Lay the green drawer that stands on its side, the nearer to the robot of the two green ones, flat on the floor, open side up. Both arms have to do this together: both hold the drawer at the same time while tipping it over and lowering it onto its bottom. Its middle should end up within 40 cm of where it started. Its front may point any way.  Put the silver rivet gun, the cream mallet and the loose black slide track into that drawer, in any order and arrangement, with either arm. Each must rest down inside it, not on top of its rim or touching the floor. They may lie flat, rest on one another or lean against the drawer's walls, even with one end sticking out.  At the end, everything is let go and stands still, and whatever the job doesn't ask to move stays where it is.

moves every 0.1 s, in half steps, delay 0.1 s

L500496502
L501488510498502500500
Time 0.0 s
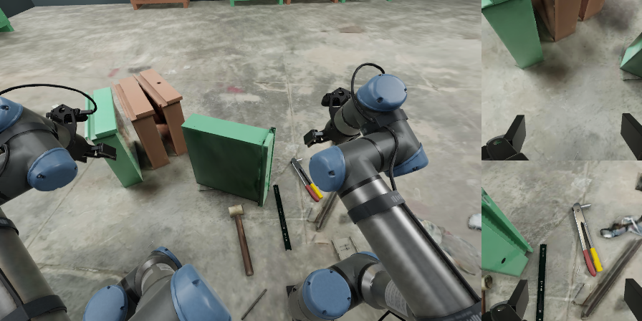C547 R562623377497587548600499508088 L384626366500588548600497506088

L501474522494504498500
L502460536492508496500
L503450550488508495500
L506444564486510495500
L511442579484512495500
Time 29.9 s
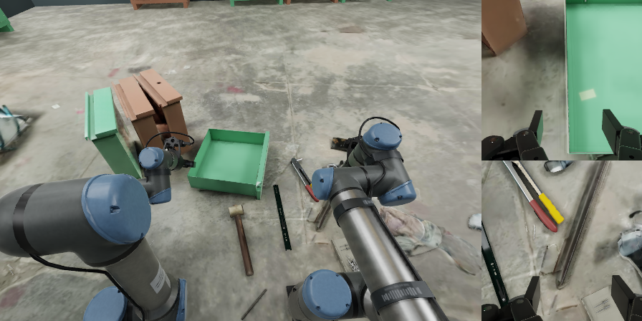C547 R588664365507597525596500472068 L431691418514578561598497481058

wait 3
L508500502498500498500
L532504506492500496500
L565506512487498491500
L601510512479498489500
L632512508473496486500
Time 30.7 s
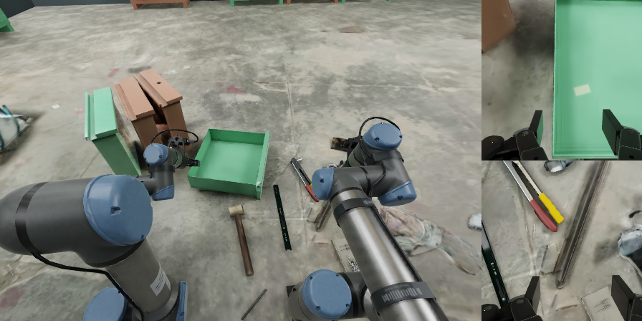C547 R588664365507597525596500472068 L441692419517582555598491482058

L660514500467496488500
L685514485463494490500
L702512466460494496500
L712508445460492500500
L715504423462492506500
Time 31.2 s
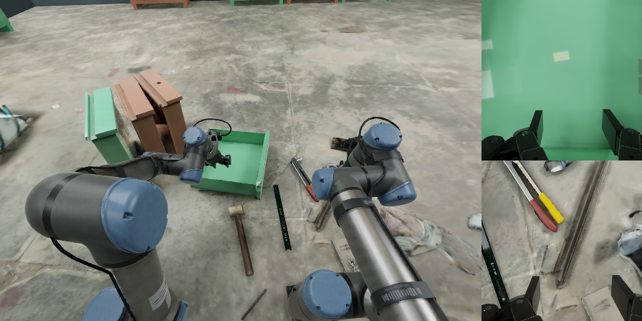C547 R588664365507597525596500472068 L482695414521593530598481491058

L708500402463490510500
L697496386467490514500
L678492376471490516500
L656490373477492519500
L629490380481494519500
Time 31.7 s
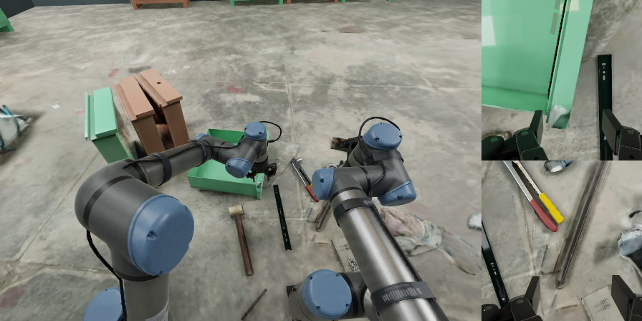C547 R588664365507597525596500472068 L525694389509599507600491502058

L603490394487496517500
L573492418491496513500
L545496447496498508500
L519498477
L506500494
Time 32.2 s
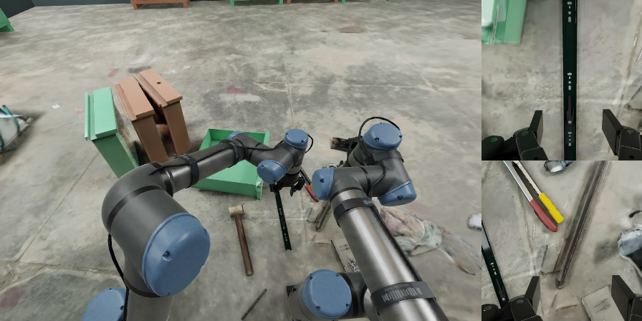C547 R588664365507597525596500472068 L540692372500600500600500504058

hold
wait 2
L506548500
L508634496
L505670490
L501614490
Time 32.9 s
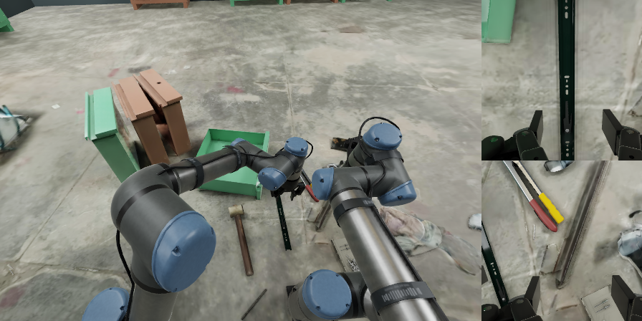C547 R588664365507597525596500472068 L541705372500600500600500505058

L500536494
L500502498
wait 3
L498510500500500500492
L498518500500500500492
L498524500500500500493
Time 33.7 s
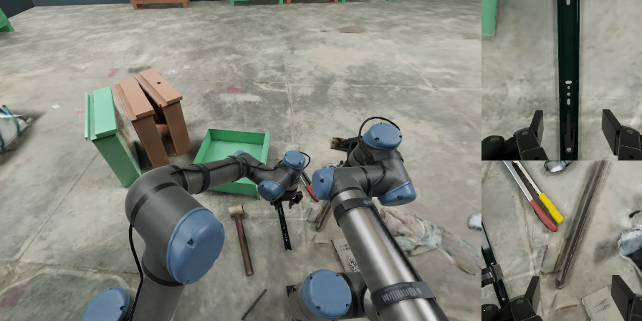C547 R588664365507597525596500472068 L541716371500600500600500505050

L500522500
L500520500
L500518502
L498516500
L498514500
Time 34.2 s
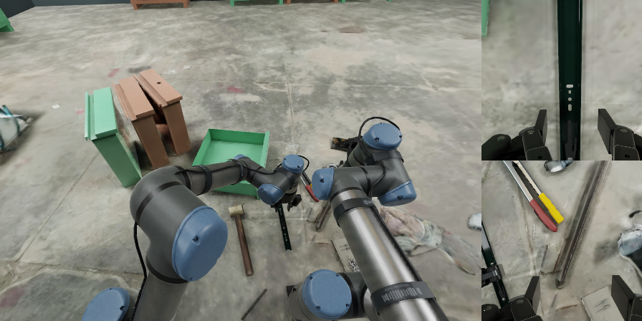C547 R588664365507597525596500472068 L541720371500600500600500505050

L498514500
L500512502
L500510502
L500508502
L500508502
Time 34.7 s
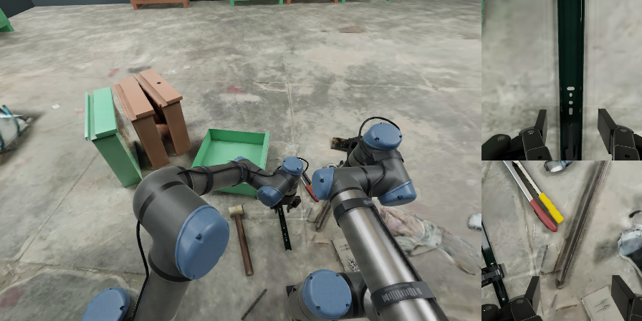C547 R588664365507597525596500472068 L541722371500600500600500505050

L498508500
L498508500
L498508500
L500506502
L500506502500498500500
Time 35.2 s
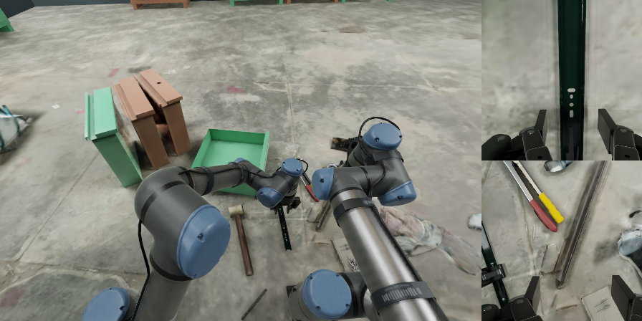C547 R588664365507597525596500472068 L541724370500600500600500505050

L500506502
L500506502
L500504502
L500506502
L500506502
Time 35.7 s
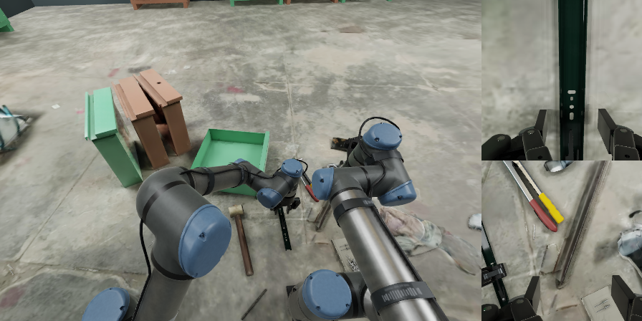C547 R588664365507597525596500472068 L541725371500600500600500505050

L498506502
L498504500
L498504500
hold
hold
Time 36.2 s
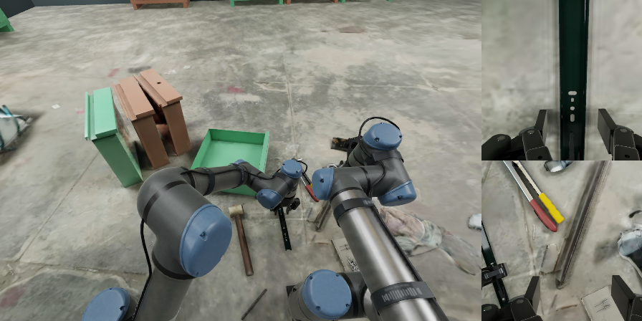C547 R588664365507597525596500472068 L541726370500600500600500505050

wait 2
L500500502500500500460
L500498502500500500460
L500498502500500500460
L500498500500500500467
L500498500500500500476
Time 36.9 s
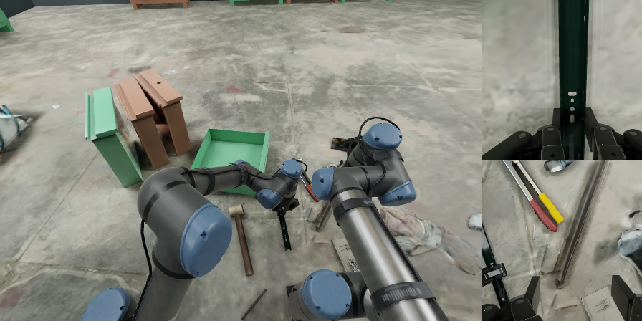C547 R588664365507597525596500472068 L541726371500600500600500505024

L500498502500500500476
L504458504500500500476
L508366508
L506278504
L500284500
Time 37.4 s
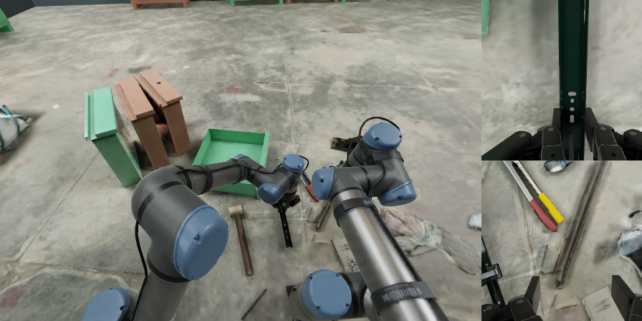C547 R588664365507597525596500472068 L541708371499600499600501505024

L496378496
L498462498
L500494500
L500496500
L500496500
L500496500
L500494500
L500494500
L500496500
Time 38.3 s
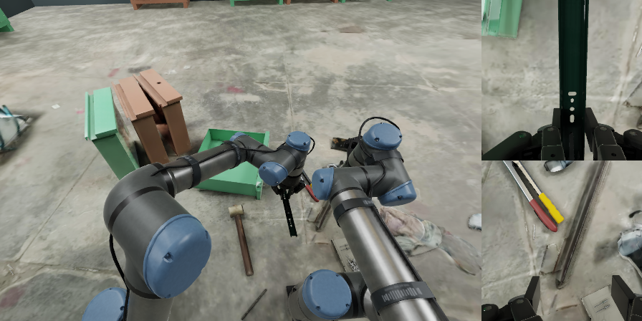C547 R588664365507597525596500472068 L541693371500600500600500505024

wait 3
L495500514
L479498553500504500490
L453498607500508500490
L424498660500514500490
L394500694500516500490
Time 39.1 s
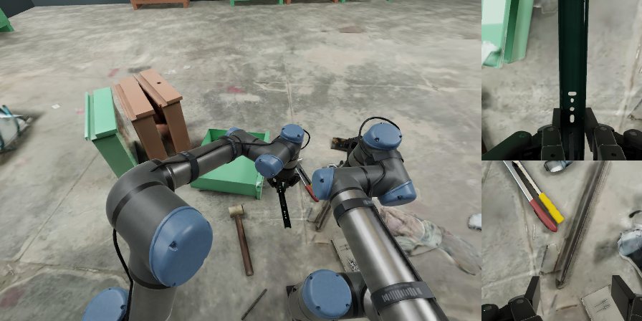C547 R588664365507597525596500472068 L534692386500600500600500501024

L367500712500520500490
L341502715500520500490
L326502702500520500490
L321504682500518500490
L335506650500516500490
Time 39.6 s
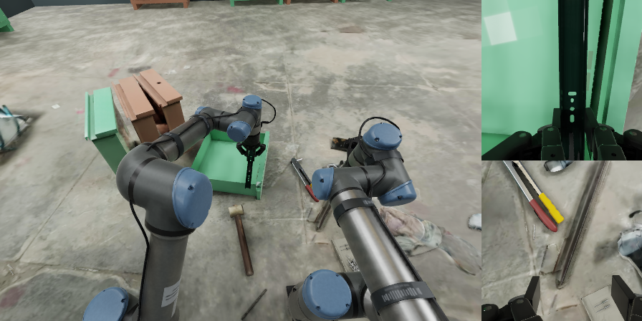C547 R588664365507597525596500472068 L499691432500600500599500486024

L365506612500512500490
L410506569500508500490
L460504530
L489504509
hold
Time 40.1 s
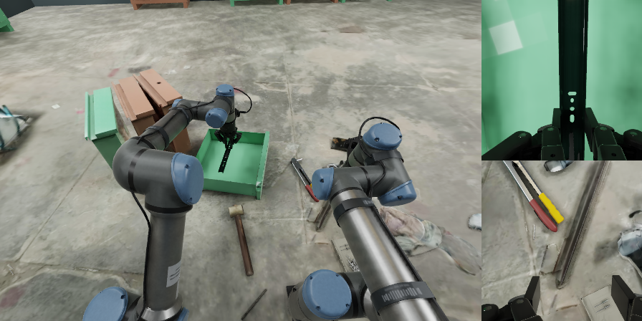C547 R588664365507597525596500472068 L480692447500600500598500480024

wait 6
L500538502
L502624506
L500700500
L498690494
L498602492
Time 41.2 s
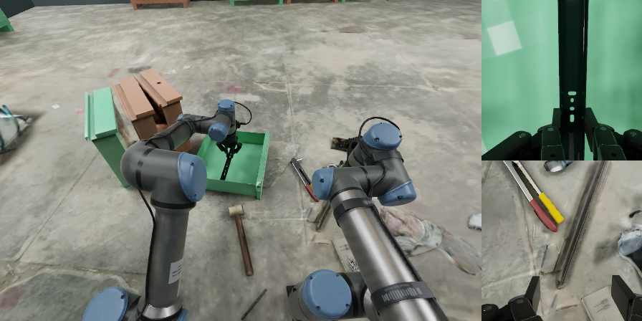C547 R588664365507597525596500472068 L480719447500600500598500480024

L500530496
hold
hold
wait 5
L500498500500500500522
L500498500500500500522
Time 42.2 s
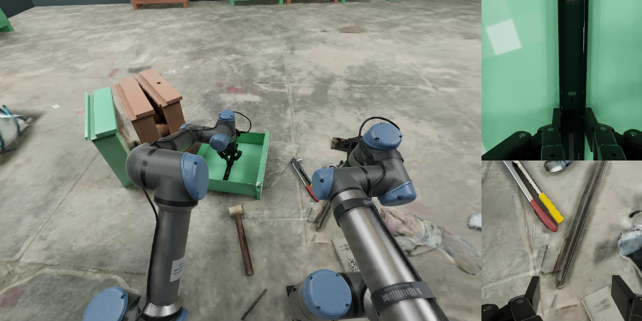C547 R588664365507597525596500472068 L480723447500600500598500480024

L500498500500500500522
L500498500500500500514
hold
hold
hold
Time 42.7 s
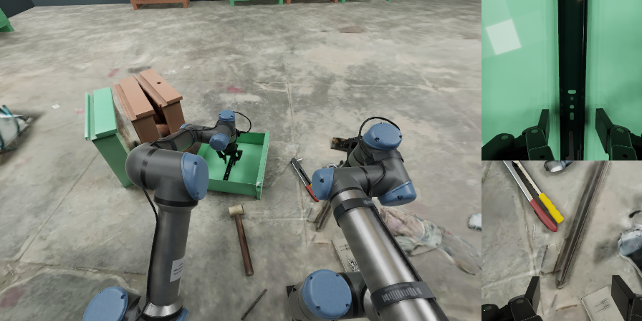C547 R588664365507597525596500472068 L480723447500600500598500480046

L502460504
L502376508
L502296506
L500306498
L498394494
L498472498
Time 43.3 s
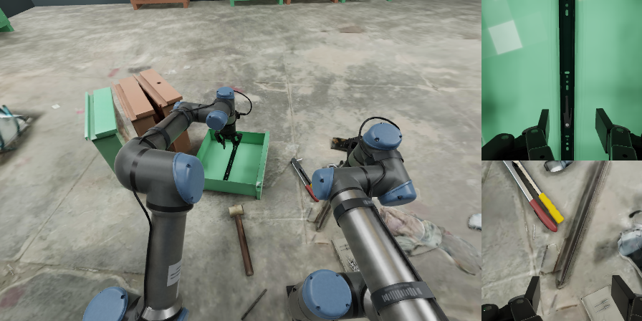C547 R588664365507597525596500472068 L480692447500600500598500480046

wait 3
L504500492
L514500471500494500500
L528502438500490500500
L542502402500486500500
L548504373500484500500
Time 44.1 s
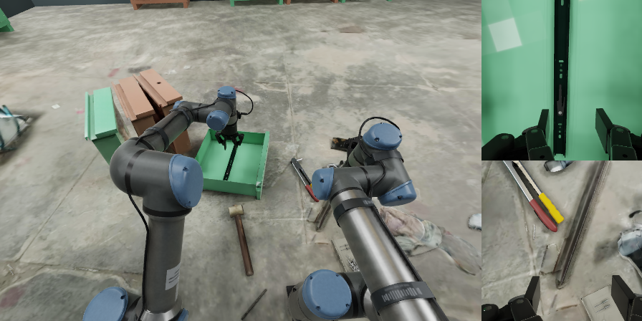C547 R588664365507597525596500472068 L484692438500600500599500485046

L549506345500480500500
L543512324500476500500
L536518308500476500500
L524522303500476500500
L514528302500476500500
